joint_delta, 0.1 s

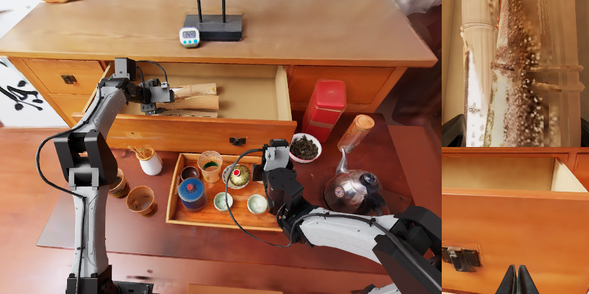R joints 42 97 36 52 34 5, 386 -91 144, 98 13 -13, 13 -99 0, 4. L joints 4 149 139 -44 25 85, 637 279 81, 58 -38 -72, -81 -12 -58, 76. Camera 13 -1 698, 56 6 -83, 6 -100 -3

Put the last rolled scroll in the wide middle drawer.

R501514484485534528500 L503518508495498499501
